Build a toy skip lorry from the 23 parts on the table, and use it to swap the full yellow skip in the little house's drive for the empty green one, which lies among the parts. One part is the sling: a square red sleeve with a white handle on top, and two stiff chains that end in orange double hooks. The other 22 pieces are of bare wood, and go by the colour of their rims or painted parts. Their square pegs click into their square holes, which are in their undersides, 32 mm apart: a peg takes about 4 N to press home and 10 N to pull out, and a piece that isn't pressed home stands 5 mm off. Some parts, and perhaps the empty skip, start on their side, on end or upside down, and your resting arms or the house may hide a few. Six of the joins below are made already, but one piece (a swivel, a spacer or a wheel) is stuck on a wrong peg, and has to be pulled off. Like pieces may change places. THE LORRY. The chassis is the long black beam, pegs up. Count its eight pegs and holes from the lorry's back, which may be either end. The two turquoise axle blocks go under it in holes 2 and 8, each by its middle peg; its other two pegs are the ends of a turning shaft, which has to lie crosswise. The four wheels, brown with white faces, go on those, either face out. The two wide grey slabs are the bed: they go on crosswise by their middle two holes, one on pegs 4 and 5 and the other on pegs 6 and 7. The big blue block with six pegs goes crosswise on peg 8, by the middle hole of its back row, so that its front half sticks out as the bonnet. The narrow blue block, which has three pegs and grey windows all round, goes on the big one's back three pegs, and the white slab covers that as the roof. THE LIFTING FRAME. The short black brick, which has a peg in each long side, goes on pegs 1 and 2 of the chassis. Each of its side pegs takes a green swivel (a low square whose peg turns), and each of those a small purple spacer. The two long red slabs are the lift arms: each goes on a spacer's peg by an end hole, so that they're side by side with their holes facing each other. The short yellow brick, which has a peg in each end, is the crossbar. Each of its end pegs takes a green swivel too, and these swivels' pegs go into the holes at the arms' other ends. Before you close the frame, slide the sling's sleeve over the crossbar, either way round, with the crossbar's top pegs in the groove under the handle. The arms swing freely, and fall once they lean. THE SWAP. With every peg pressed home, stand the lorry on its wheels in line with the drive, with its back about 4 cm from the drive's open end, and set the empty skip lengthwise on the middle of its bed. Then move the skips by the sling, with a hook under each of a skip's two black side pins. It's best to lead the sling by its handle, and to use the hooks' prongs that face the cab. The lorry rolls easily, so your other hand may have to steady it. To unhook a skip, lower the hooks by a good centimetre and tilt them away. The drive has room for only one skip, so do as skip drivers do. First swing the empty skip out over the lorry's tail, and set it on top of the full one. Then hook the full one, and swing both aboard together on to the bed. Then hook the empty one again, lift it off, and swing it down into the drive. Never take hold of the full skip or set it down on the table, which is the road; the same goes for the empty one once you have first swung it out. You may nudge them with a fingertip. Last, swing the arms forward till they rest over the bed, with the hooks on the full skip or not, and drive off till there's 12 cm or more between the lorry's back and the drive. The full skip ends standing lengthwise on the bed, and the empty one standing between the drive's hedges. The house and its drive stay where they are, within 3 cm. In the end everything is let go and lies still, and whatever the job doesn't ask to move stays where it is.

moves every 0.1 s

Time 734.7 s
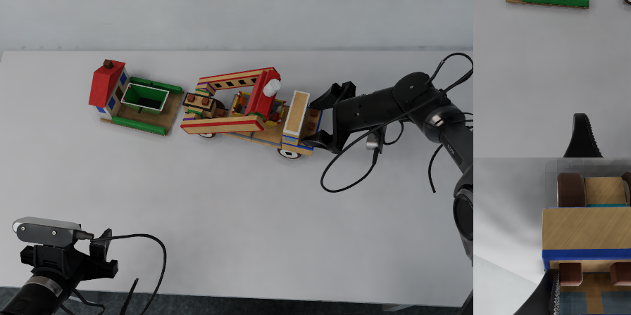C565 R527687352432571520471499404077 L432670296512565575598502482046

hold
R510500497
R519500495
R526500492
R531499491
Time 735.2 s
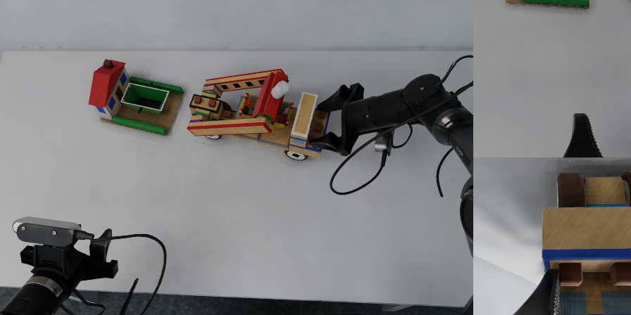C565 R532687351432571520471499404077 L432670296512565575598502482046

R532499490
R531499490
R521499493
R519499494
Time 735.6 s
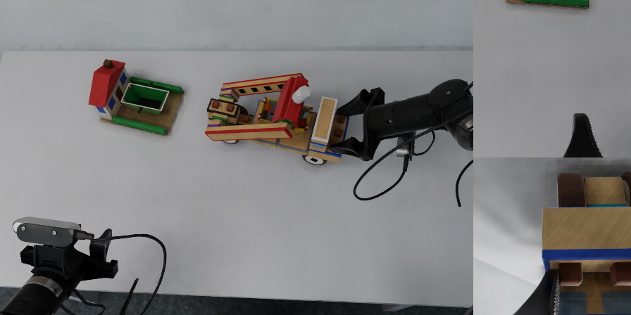C565 R541687348432571519471499404077 L432670296512565575598502482046

R518499494
R519499494
R514498495
R512498496
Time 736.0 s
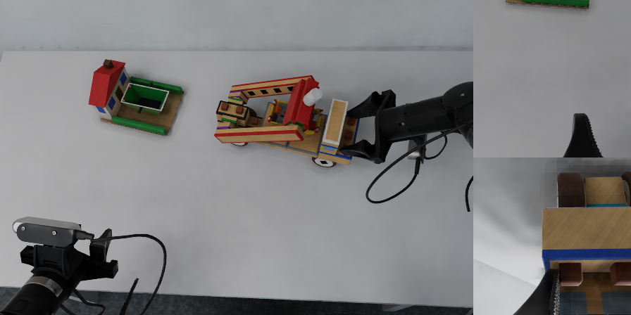C565 R545687347432571519471499404077 L432670296512565575598502482046

R510498496
R511498496
R511498496
R511498496
